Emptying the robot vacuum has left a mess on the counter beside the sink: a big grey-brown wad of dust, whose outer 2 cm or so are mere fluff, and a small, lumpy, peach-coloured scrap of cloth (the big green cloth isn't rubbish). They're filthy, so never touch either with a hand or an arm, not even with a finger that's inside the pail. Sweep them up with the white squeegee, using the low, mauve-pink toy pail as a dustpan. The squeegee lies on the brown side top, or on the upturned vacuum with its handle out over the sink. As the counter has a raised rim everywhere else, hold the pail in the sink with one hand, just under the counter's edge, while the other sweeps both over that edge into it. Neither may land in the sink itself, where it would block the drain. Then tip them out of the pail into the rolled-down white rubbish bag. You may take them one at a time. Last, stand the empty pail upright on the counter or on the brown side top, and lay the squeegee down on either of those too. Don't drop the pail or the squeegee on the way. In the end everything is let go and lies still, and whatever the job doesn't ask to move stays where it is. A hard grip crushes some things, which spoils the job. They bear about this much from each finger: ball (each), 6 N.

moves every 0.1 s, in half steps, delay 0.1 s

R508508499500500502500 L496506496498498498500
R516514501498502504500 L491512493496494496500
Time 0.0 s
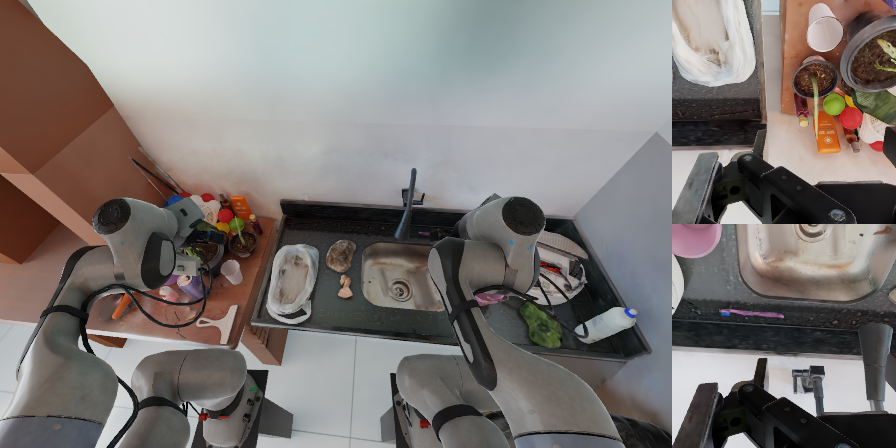C551 R578671371503587549400503501088e560631221 L398673375501588547400497506088e408631226

R538534501499504508490 L482530483487488489500
R558548503497506512490 L472544476482480483500
R557544505499504510490 L474538480485482485500
R565550508499506510489 L472540480482480483495
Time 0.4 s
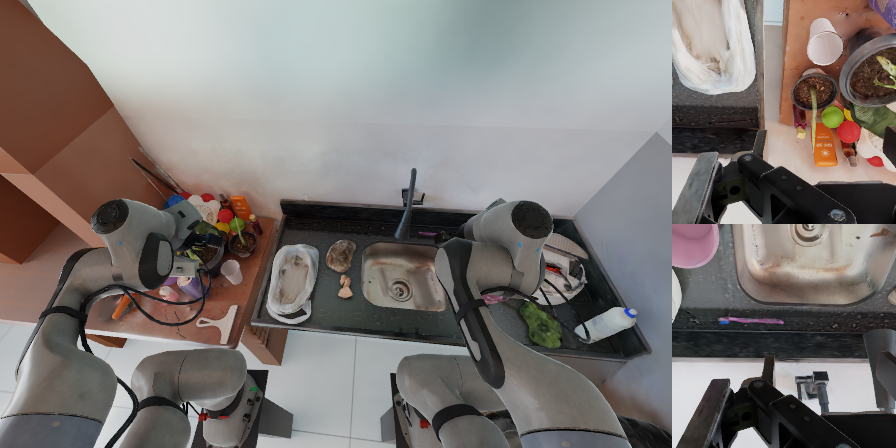C551 R581676370499588548400497503078e561630221 L396677373502591542400501502088e408630226

R571554508497506508490 L474544478480478482495
R579560507497508510490 L472548474478474478500
R587566506495508510490 L472552474478474476500
R589568506495508510490 L472552474478472476500
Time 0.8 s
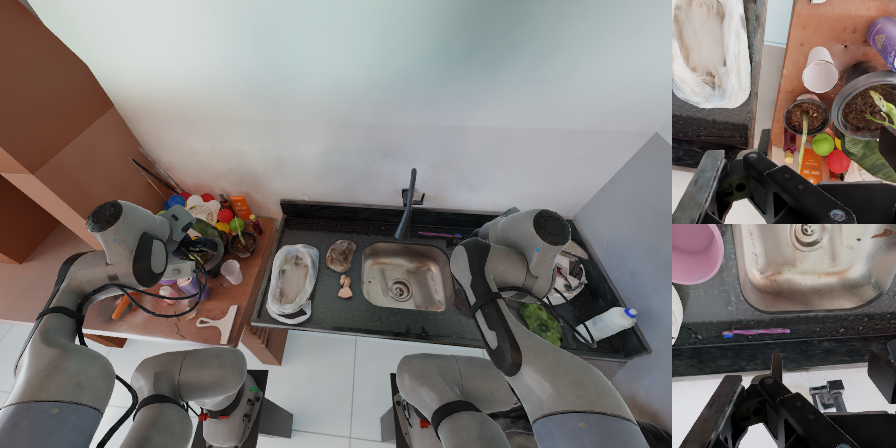C551 R590683370494588547401490506068e563627224 L391684369505594534401508492083e410628228

R589570506495508510490 L472552474478472476500
R589570504497508508493 L472552474476472476500
R589570502496510504493 L472552474476472476500
R588568500496510502494 L472552474476472476500
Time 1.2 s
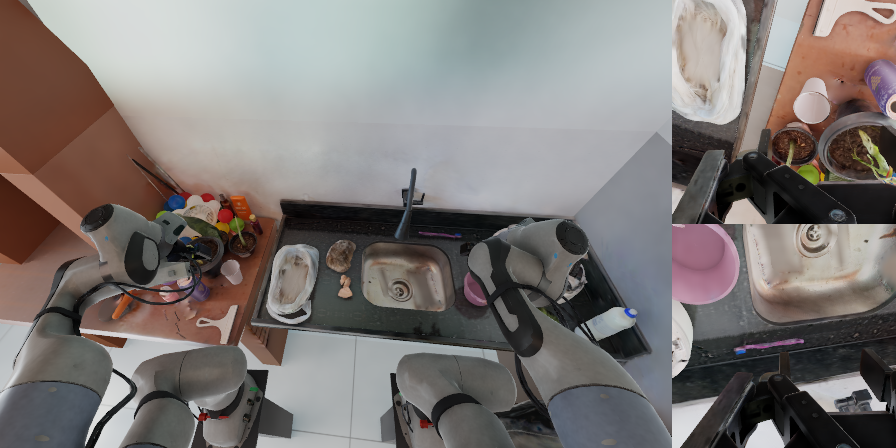C551 R601694371489588546402482511055e566622230 L386692364510596524404516479083e411624232

R590566498496510500500 L472550476476472476493
R590568494498510498500 L472548476476474476493
R592566494498510496500 L472546476476474476494
R592566492498510496493 L470544479476472476500
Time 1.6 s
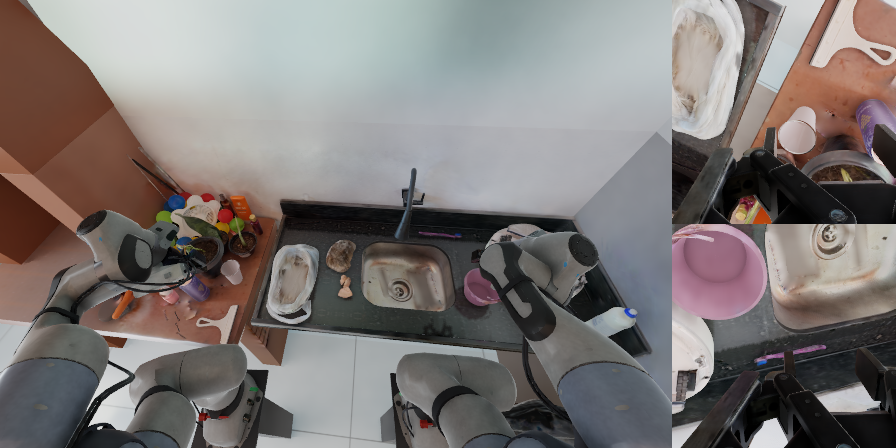C551 R612704370489588546403480516051e569618237 L382701360518597515409522465076e411620238

R590568492497510494493 L468542479476472476500
R590568492497510494493 L468542481476472476500
R564548498498508496500 L477526488482478481500
R562546502498506496500 L475526490482478483495
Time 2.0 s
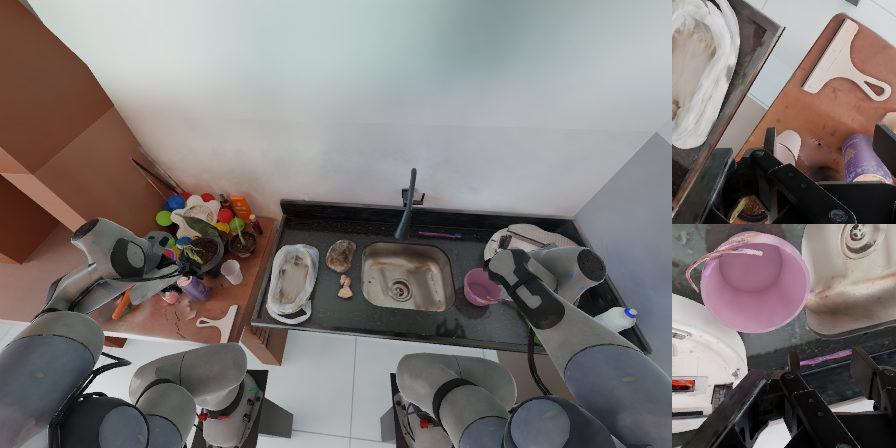C551 R624714367493588546404481522044e572614243 L377709355526596507416526452076e410615245

R565546506498508498500 L475526488480478482495
R575554505498508498500 L470532483478474480495
R561544505498506498500 L477524488482480483500
R565548504498506496493 L473528488482480481500
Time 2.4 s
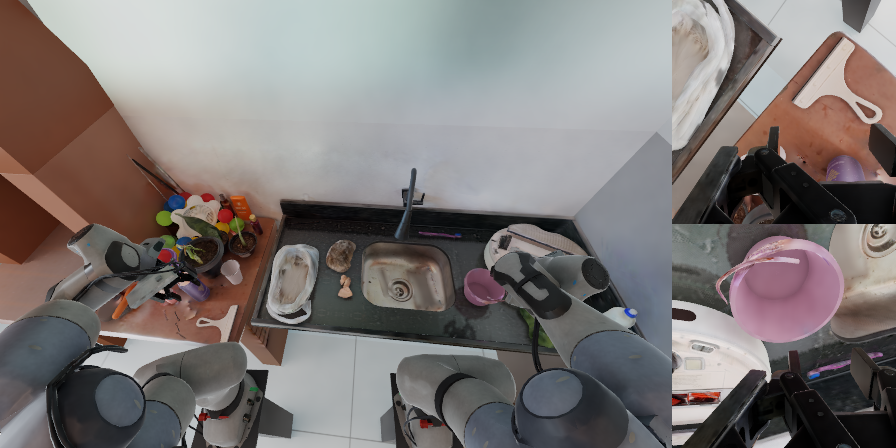C551 R632721366495589546405481526044e576612250 L374714352532595502423528443071e408611252

R569550504498508496493 L473530488480478480500
R576558501500510496493 L469536485478476478500
R584564499498510496500 L462548479474470474495
R586566498498510496500 L456558478469466473495
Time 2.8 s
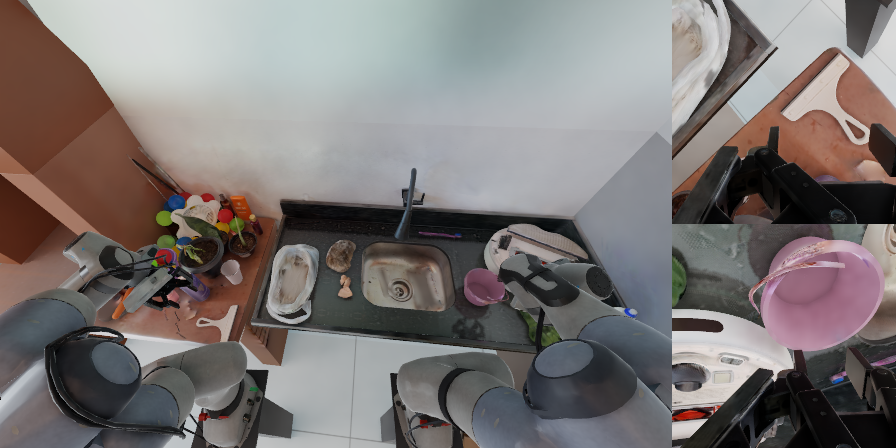C551 R640729365496589546407480530037e582611257 L370720349540592498431528433071e405608261

R568546502496508496500 L463546485474474478500
R554532503497506494500 L461552491474472476500
R543520506497504494500 L462558497474470474500
R531512505 L462568503473464470500
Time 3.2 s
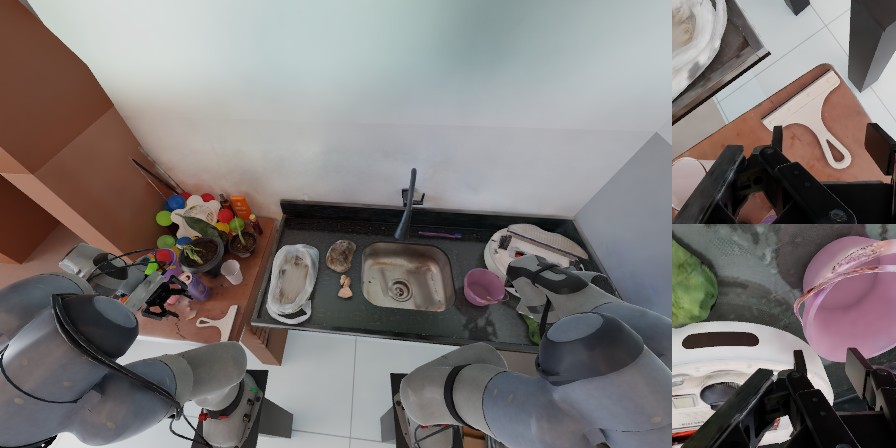C551 R649737364499589546408481534037e590611265 L366729345551586493445526420066e399605276

R520506504 L458580506471462468500
R514500503 L457588510471462468500
R512498503 L457592512471464468500
R510498503 L455594514471464468495
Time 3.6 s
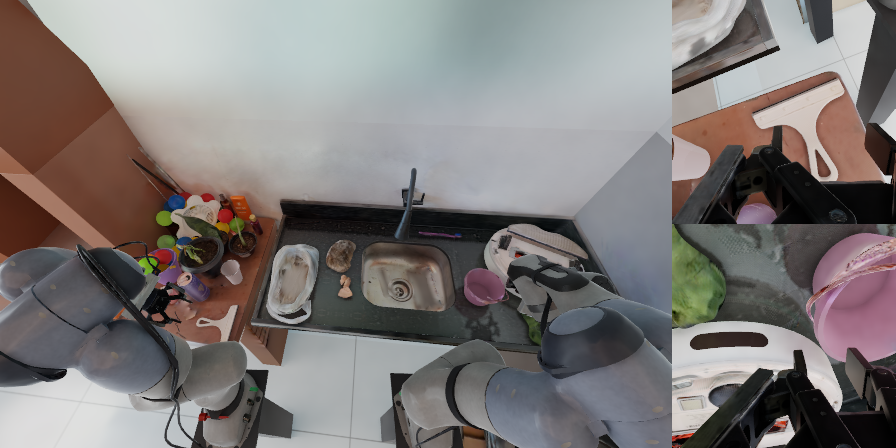C551 R651738364499589545408481535037e591611267 L363739345564577495467522408066e392607297

R510498503 L455594514473462466495
R510500503 L457588514475464468494
R506500501 L461578514479468472500
L467566515486474477500
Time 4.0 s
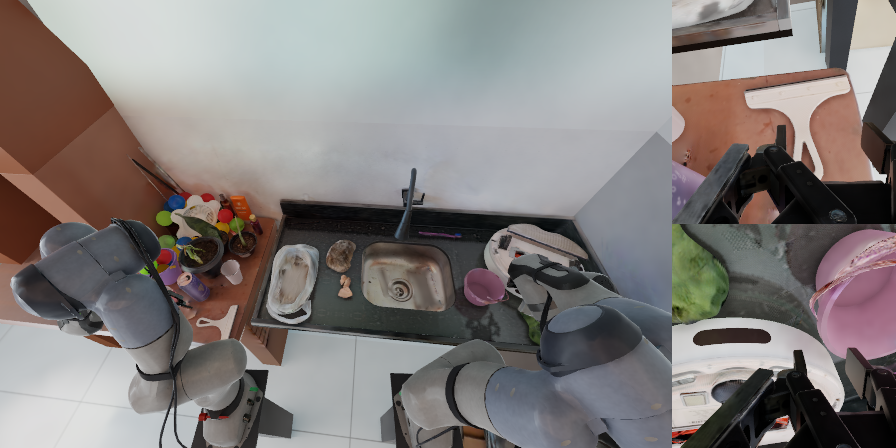C551 R652738365500589546408482535037e591611268 L358752345575566499488511401060e382617321

L478540518492482483500
L482528520495484486500
L484520522497484488500
L486516521497484488500
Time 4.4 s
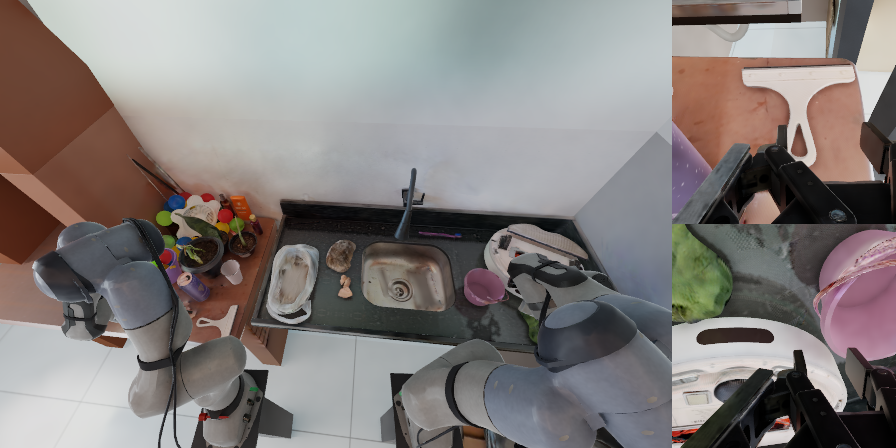C551 R652738365501589545408483535037e591610269 L355760345580560501498505400059e374626332

L488516519495484488500
L487518517495486490500
L489516517495488490500
L491514517495488490500
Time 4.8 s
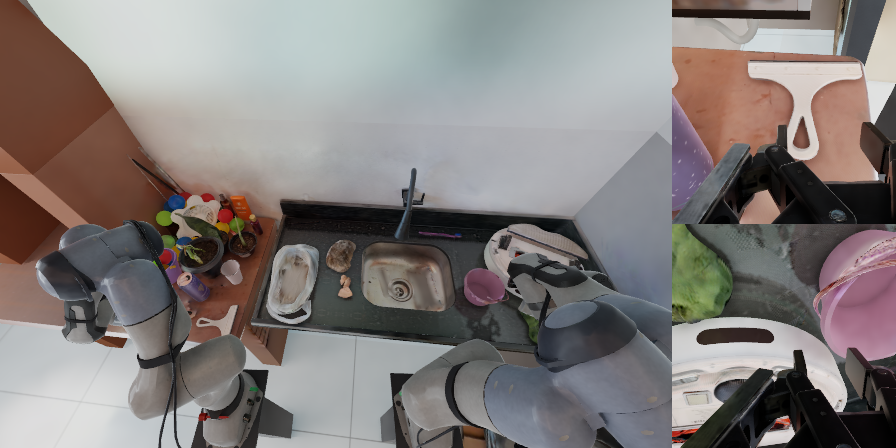C551 R652738365501589545408483535037e591610269 L354763346582557504503503400059e371630334

L492514519495486490500
L490512519495488492500
L491508517497490494500
L493504517498492496500
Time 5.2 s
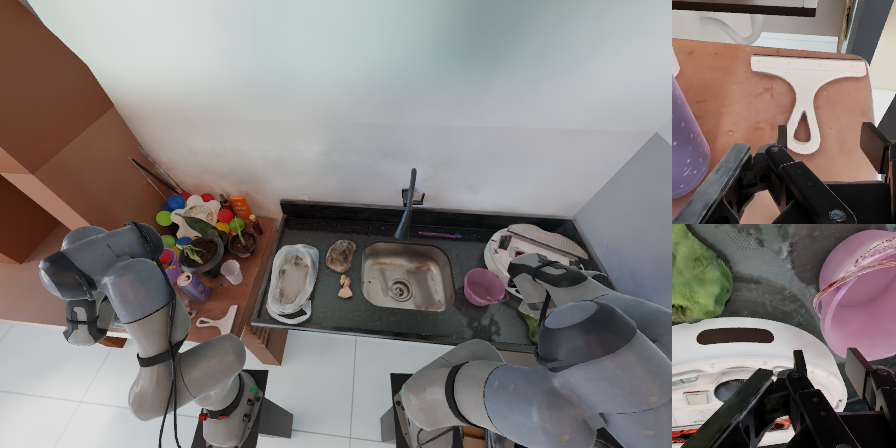C551 R652738365501589545408483535037e591610269 L353765346584554506507501400059e369633335

L495500516500492496500
L495496516500494496500
L495496516500494496500
L495496516500494496500
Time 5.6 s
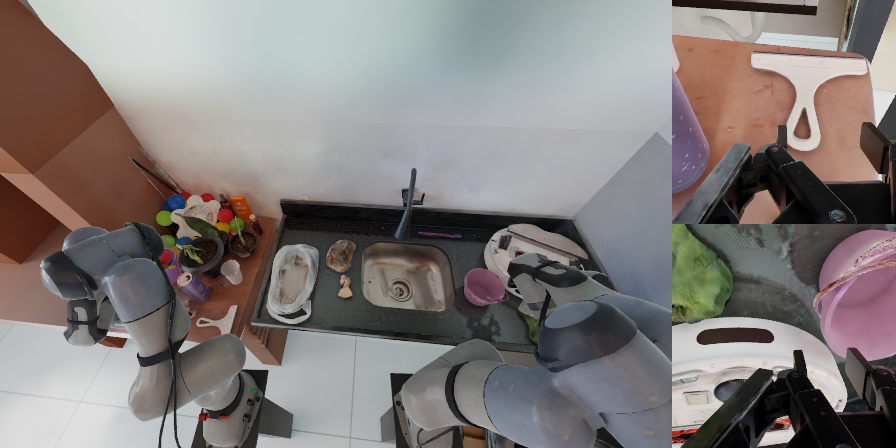C551 R652738365501589545408483535037e591610269 L353766346584554506507500400059e368634336

L495498512500494498500
L497500508
hold
hold
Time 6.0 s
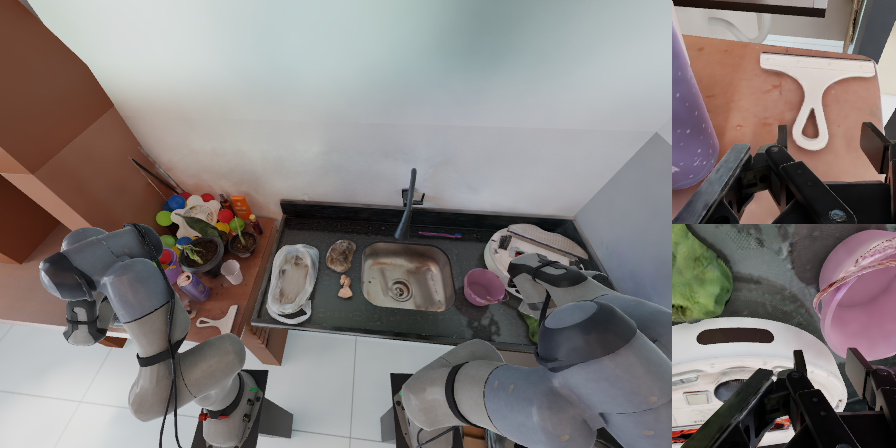C551 R652738365501589545408483535037e591610269 L352765348584553508510500400059e367635336

hold
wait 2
R495512509500492502495 L510508503
R491524515500486502495 L521518506
R486540523500476502492 L533530509500502500495
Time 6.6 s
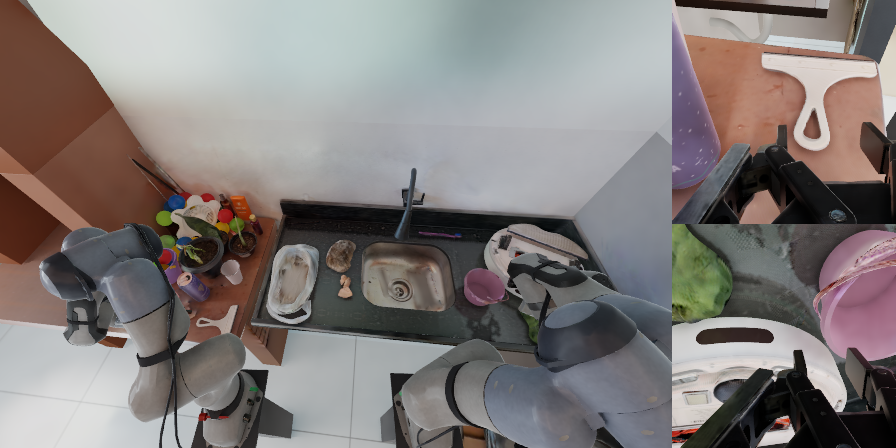C551 R652738365501590545408484534035e591611269 L352766348585553509510500401059e367635336

R487544531502472502500 L541538506500502500495
R491536531502476502500 L534536503500502502495
R495532529504482502500 L530532497
R498528522504488502500 L524528494
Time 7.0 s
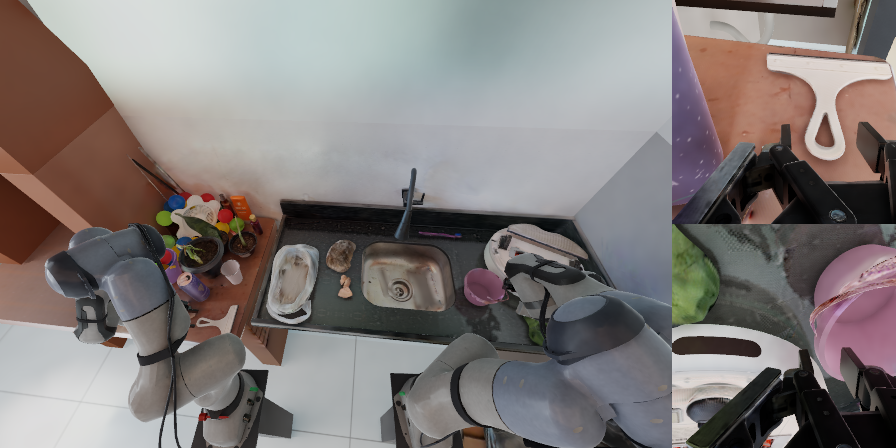C551 R649744367495590543405483525029e596613272 L356770351586551508510500400055e367637338

R502526518504490500500 L519522492
R505524516504492500500 L519520492
R505522516504494498500 L517518490
R507520515502494498500 L517518490
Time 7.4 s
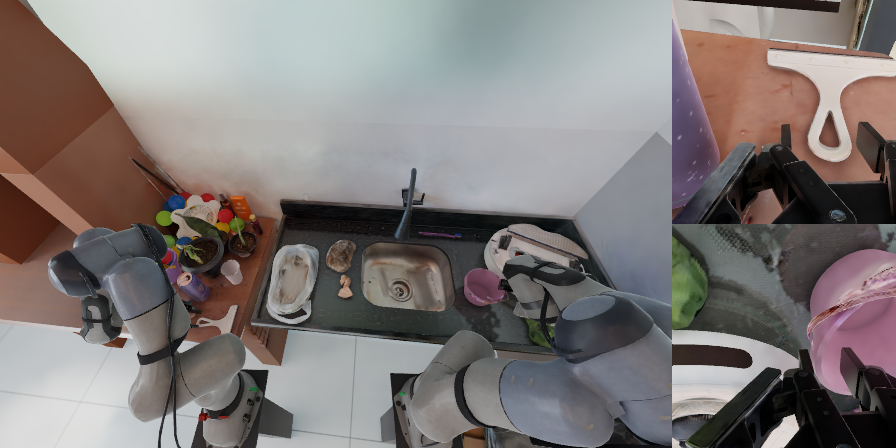C551 R648748368493590544404482521029e600614273 L358772351586551508510499401055e367639339

R507520515 L517518490
R507520515 L515518491503502506500
R511514513 L515516489503502506500
R513508513 L513512489503502506500
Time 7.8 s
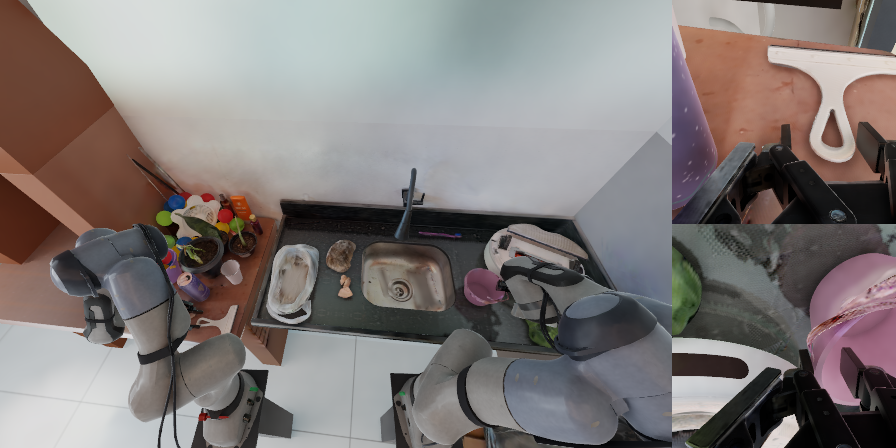C551 R647751369492590543404482520029e603616274 L359774352585551508511498401055e366639339

R513504511 L511508489502502504500
R515502511 L511506489502504504500
R515502509 L511506489502504504500
R515502509 L511506489503504506500
